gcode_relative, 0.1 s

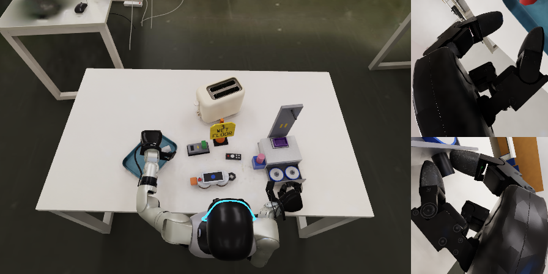R 225 -308 29, 75 -19 -63, 21 -84 50, 17, tips 6 74 129, 4 98 126, -40 45 61. L 403 290 70, 27 24 -93, -96 16 -24, 35, tips -4 -65 131, -4 -105 134, -41 -42 56. Camera -120 48 1046, 50 1 -87, 1 -100 0

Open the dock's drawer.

T1 G91 G1 X0.0 Y0.0 Z-0.5 A0.0 B0.0 C0.0 S0.0
T2 G91 G1 X0.0 Y0.0 Z0.0 A0.0 B0.0 C0.0 S40.2
